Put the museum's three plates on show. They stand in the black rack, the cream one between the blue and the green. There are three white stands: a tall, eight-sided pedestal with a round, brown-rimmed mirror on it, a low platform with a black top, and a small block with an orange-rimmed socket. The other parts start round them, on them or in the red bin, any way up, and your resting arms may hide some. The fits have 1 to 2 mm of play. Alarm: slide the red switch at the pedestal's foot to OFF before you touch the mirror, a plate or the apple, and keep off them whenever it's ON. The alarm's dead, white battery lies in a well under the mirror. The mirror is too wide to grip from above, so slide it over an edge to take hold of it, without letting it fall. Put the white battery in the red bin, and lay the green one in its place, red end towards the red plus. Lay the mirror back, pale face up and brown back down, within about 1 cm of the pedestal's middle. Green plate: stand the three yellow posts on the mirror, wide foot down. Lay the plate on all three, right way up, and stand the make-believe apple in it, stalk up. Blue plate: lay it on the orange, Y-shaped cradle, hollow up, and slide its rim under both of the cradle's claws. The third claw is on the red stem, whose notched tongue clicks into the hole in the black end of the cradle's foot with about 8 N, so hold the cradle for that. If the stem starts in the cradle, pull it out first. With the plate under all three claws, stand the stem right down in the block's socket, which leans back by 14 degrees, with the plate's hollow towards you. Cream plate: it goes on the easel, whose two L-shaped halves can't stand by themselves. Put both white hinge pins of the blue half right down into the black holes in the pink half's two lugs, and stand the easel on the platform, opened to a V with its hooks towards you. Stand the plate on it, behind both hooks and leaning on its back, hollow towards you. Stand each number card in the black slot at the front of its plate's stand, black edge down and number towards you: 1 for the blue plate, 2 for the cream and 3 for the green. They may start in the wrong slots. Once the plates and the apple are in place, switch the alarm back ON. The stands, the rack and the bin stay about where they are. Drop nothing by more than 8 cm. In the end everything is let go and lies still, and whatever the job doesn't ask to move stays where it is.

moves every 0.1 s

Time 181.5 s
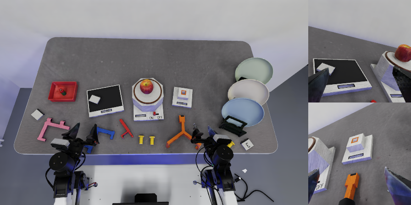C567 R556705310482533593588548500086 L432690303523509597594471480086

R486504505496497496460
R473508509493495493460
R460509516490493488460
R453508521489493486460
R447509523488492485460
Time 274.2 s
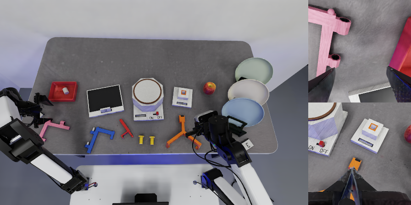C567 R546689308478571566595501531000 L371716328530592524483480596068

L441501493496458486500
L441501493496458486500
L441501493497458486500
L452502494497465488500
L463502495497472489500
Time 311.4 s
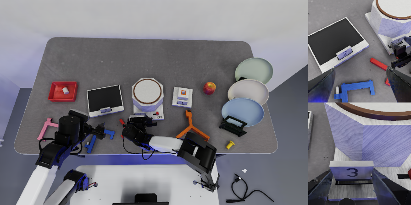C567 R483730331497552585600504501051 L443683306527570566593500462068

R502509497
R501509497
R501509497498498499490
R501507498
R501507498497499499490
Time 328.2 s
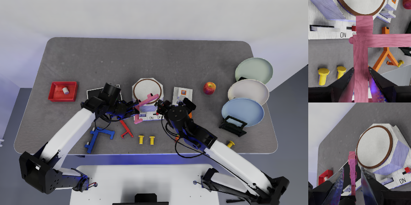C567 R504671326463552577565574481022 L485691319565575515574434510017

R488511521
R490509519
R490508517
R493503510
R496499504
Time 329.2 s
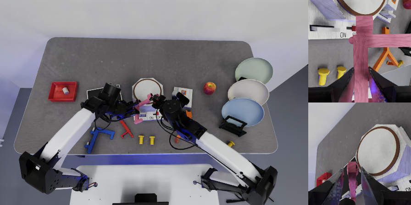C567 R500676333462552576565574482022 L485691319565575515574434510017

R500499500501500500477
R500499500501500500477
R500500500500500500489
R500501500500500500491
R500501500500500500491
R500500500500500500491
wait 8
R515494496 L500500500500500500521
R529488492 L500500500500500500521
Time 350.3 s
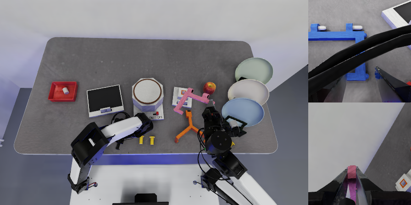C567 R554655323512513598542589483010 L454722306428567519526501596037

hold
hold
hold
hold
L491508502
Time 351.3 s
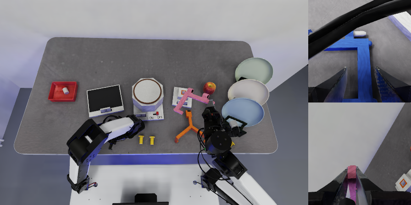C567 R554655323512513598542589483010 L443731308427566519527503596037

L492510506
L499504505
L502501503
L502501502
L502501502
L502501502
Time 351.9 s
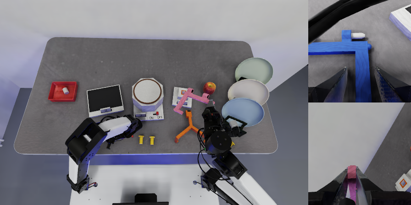C567 R554655323512513598542589483010 L441733309427566520528502596037

L502501501
hold
hold
L501501500500500499462
L501501500500499499462
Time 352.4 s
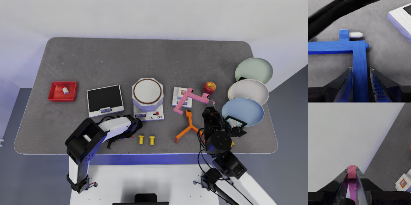C567 R554655323512513598542589483010 L441733309428566521528501596020

L500500498499499500476
L500500498499499500483
L499490498500499500483
L499479498500500500483
L498472500
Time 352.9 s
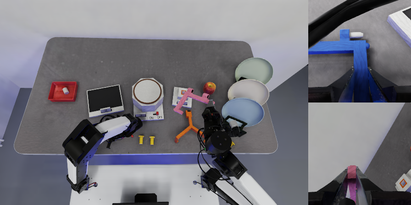C567 R554655323512513598542589483010 L442729309429567520527500596017

L498471500
L497482500
L497491500
L498497500
L499497501
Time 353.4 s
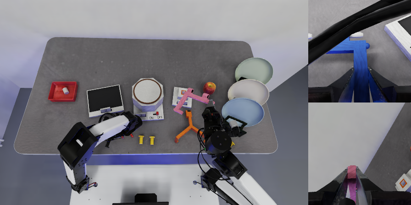C567 R554655323512513598542589483010 L442724309429567520527501596017

L498497501
L499497501
L499498501
L499498501
hold
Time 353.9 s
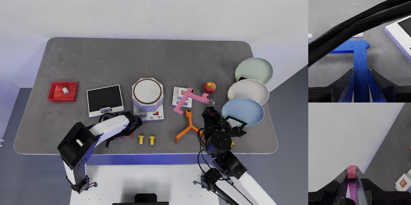C567 R554655323512513598542589483010 L441723309428567520528501596017

hold
hold
hold
R485499507497495493491 L507494506498511502490
R470497514495491486491 L513487512497522504490
R451494522492485477491 L520480519496534507490
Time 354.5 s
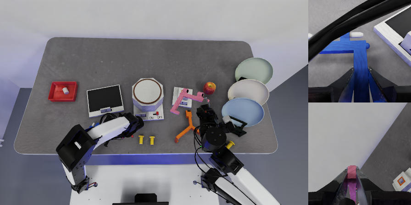C567 R546656326507516598554582482010 L444720311431565531544504590017

R442492526491481472491 L523477522495540509490
R437492528491479468491 L525474523494541513490
R436493528490478467491 L526473523495541516490
R436493527490478468491 L525472522496539521490
R437494526490479468491 L526471522497538524490
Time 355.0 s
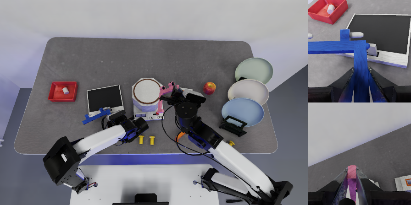C567 R516656336487533594590544497010 L455708319447556564585528546017

R438496526490479467491 L525469520499535528490
R438496526490479467491 L525468519501533530490
R450498521491482473491 L521473515502526526490
R461500515492486478491 L517478513503519521490
R480501507495492487491 L515482511503515517490
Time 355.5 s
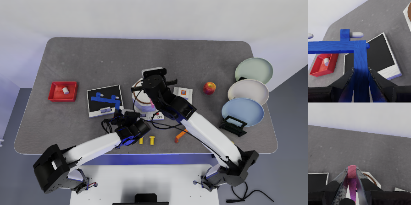C567 R494656344481550584598504520010 L462698325460538583577563508017

R492502502498496495491 L514482510504514516490
R498501501 L514481509504514515490
R498498502 L514480509505514515490
R498498501 L515479510505514514490
R498498501 L515478510505514514490
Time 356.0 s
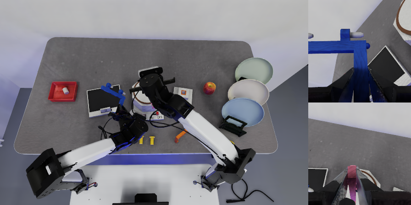C567 R493657344481552583598501522010 L466691328470526592557582495017

R498498502 L514478510505514514490
R499499501 L514478510505514515490
L514477511506514514490
L514477510506515514490
L515470513508519521490
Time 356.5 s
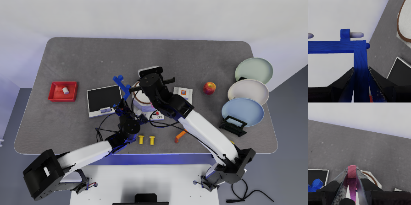C567 R493656344480552583597502522010 L470684332484516597529595489017

L517462516511524527490
L527463515511522525490
L536468512510519520490
L536480507507512510490
L532488503505507502490
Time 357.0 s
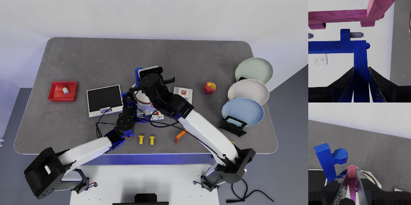C567 R493656344480552583597502522010 L479675338505507600493600494017

L519492501503503498490
L509492501503502496490
R498500499 L507492500503503496490
R498500499 L507493500502503496490
L506493500502503496490
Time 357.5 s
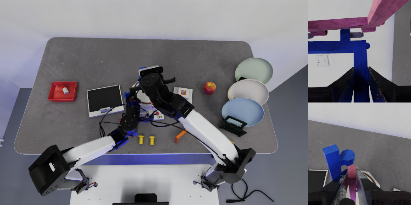C567 R494656345481552583598501522010 L481674338504506600492600494017

L506493500502503496490
L506494499502503496490
L504496500501502498490
R502500501 L500498501
R502500501
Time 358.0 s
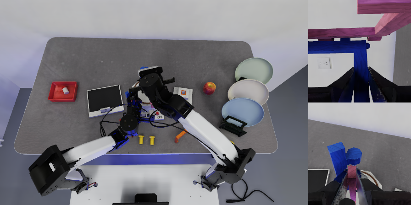C567 R493656344480552583597502523010 L483673338507504600495600496017

R502500501
R502500501
L500502499500501499490
L499505498
L499508498500501499490
L499511499
L499513500
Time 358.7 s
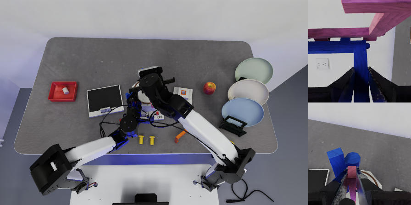C567 R493656344480552583597502523010 L483675337509504600496600497017

L499512500
L500511499
L500512499
L499508500
L498504500
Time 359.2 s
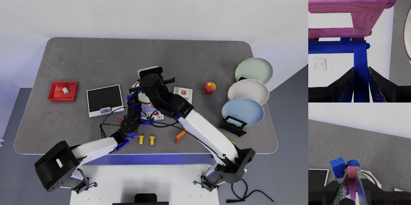C567 R493656344480552583597501522010 L484680337509504600496600497017

L499502500
hold
hold
hold
hold
hold
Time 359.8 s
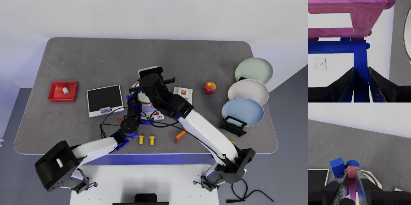C567 R493656344480552583597502522010 L483680337509504600496600497017

L499501500500500500514
L499501500500500500514
L500501500500500500512
hold
L498500484
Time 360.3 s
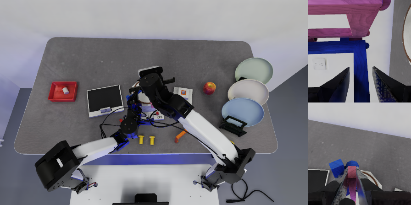C567 R493656344480552583597502522010 L483680337509504600496600496030

L496500468
L486497459495497489500
L477496459489493478500
L474499471486492475500
L476505482486492478500
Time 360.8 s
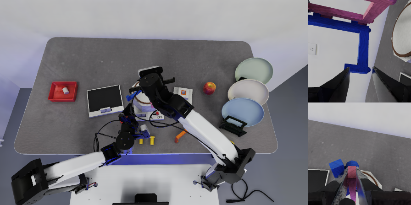C567 R493656344480552583597502522010 L478678320506513599520597486030

L478506487486493480500
L479503488487494480500
R488505506500498499491 L463508486481492474500
R476510513500495499491 L449513484474491468500
R466515517501493499491 L442517484469490465500
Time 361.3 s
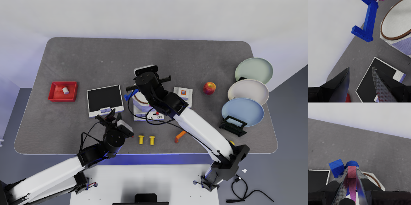C567 R488659347479552583597500524010 L461679314505537593559574467030

R461515517501491500491 L446520483467490465500
R460513516501490500491 L458517483468491465500
R460514516501490501491 L469512482469491464500
R460517514500490501491 L481508484473492468500
R459518513500489501491 L488506485478493472500
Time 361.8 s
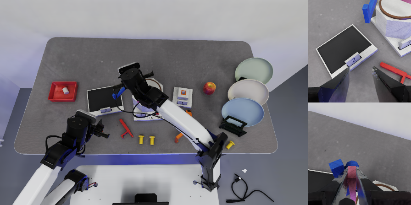C567 R471668354469553579593500537010 L443683308520567571591513461030

R459520512500488502491 L495503490487497484500
R460520511499488502491 L500500494495500493500
R460521511499489502491 L502498497
R461522510499489502491 L500498499
R461524508500489502491 L500498499
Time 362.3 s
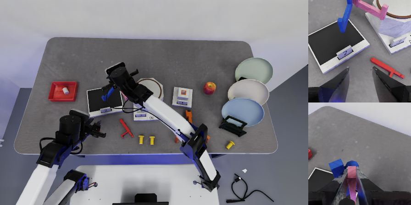C567 R454680359456554572586502550010 L443684306526570566593501462030

R461525506500488502491 L500498499
R461526504501488501491
R462527503501489501491
R464528502501489500491
R466529501501489500491
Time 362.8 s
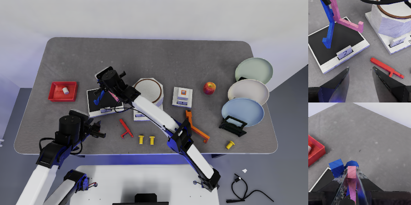C567 R439693361446553565578502563010 L443684306526570566593501462030

R475527500501492500491
R483524500501494501491
R489518499501496501491
R492517499501497501491
R495513499
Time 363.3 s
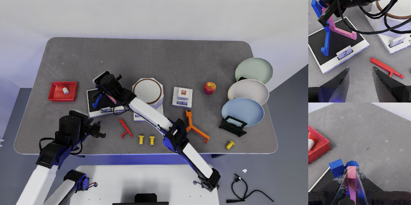C567 R434703361442553563574502567010 L443684306526570566593501462030

R496507498
R496501498
R496502498
R497501498
R497501498
R497501498
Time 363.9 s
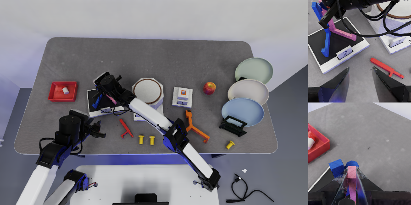C567 R434704361442552562574502568010 L443684306526570566593501462030

R498502499
R499502499
hold
hold
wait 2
R500503500
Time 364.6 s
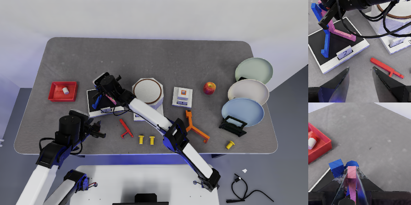C567 R433704361441552562573502568010 L443684306526570566593501462030

R500506500
R500504500
hold
hold
hold
R501501500499500500514 L499486497502500499500
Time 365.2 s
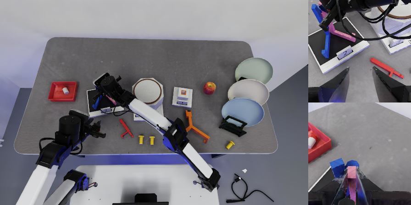C567 R433705361441552562573502568010 L443683306526570566593501462030

R501501500499500500507 L498471495505500498500
R501501500500500500505 L496453492509500497500
L496446489510500496500
R509492491 L496453490508500497500
R517483483 L497465492506500498500
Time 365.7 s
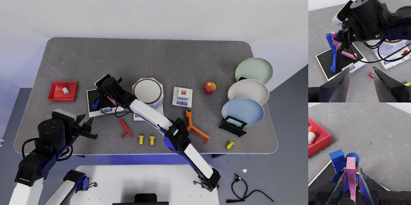C567 R436706358442554561573502568017 L441661302529557576593502463030

R523478473502496497500 L498485495
R525480467504492493500 L499496498
R525497462507482483500 L500502500
R523510461510474476500
R522518460511469471500
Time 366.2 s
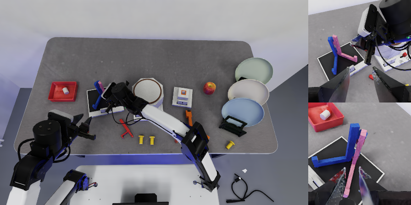C567 R450703343441561553553481582017 L441658301529556577593502463030

R523519459511467470500
R523517458512467470500
R524516457512467470500
R524517457511467470500
R526518458511467469500
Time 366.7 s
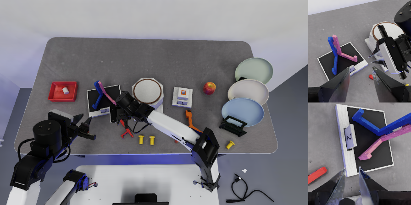C567 R465709327450578537493454588017 L441658301529556577593502463030

R527518459511468469500
R528518459511468469500
R528517459511468470500
R529516459510468470500
R529515460510468469500
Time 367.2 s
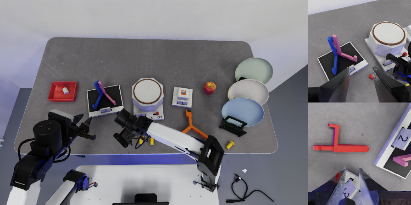C567 R479715311472590532433457560017 L441659301529557577593502463030

R529515460510468469500
R530516460511468469500
R530515461511468470500
R526512468509473474500
R522509474507477478500
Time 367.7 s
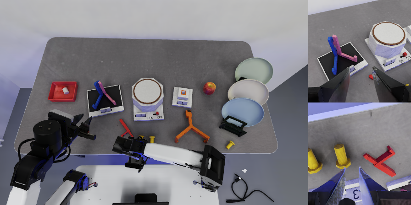C567 R489719296494591540402487515017 L441658301529556577593502463030

R515504486504487486500
R509501495502494493500
R506499499
R505500499
R505499499
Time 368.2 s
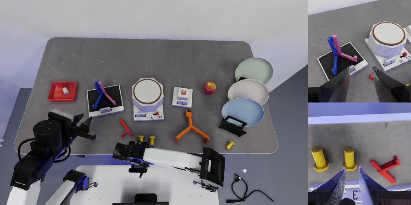C567 R491719294497590542400494506017 L441658301530556577593502463030

R504500499
R504500499
R503500500
hold
hold
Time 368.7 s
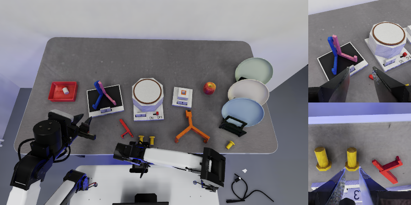C567 R492719294498591542400495506017 L441658301530556577593502463030

hold
hold
R501511505500500500518
R503523510500500500517
R501529513500500501511
R499529513
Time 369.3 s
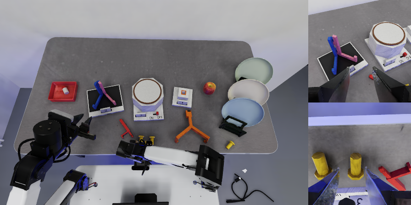C567 R494727298499590543400496506034 L441658301530556577593502463030

R497525511
R497523510
R496515505
R497507501
R497502499
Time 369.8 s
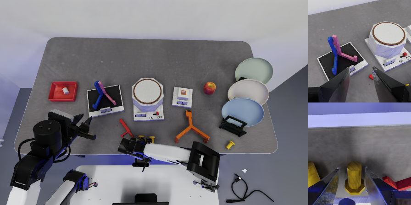C567 R494733301498590543400495506034 L441658301530556577593502463030

R498502499
R498502499
R498502499
R499501499
hold
R499501499500500500465
